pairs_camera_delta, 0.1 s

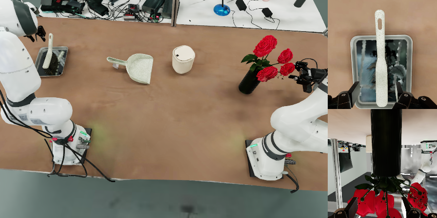R 700 -214 1035, -98 -19 7, -21 88 -43, 75. L -786 -434 1166, -1 43 90, 100 -4 3, 60. Camera 1030, 1 -45 -89

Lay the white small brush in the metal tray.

R: position x=+11 y=+8 z=-2 rotation rx=-0.9 ry=-0.8 rz=-2.4 grip=+1 | L: position x=+3 y=+5 z=-9 rotation rx=-0.7 ry=-0.3 rz=+0.1 grip=-1
